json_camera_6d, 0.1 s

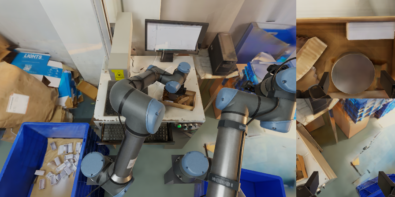R 501 -19 758, 26 11 96, 81 52 -28, 87. L 189 -28 1201, -7 51 86, -97 -23 5, 79. Camera 1048, 2 -51 -86
{"right": {"position": [0.501, -0.019, 0.758], "rotation": [0.529, -0.847, -0.046, 0.807, 0.520, -0.281], "gripper": 0.087}, "left": {"position": [0.189, -0.028, 1.201], "rotation": [-0.220, 0.833, -0.508, -0.973, -0.226, 0.050], "gripper": 0.079}}

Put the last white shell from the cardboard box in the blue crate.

{"right": {"position": [0.501, -0.019, 0.758], "rotation": [0.529, -0.847, -0.046, 0.807, 0.519, -0.281], "gripper": 0.088}, "left": {"position": [0.189, -0.029, 1.199], "rotation": [-0.220, 0.834, -0.506, -0.973, -0.226, 0.051], "gripper": 0.079}}
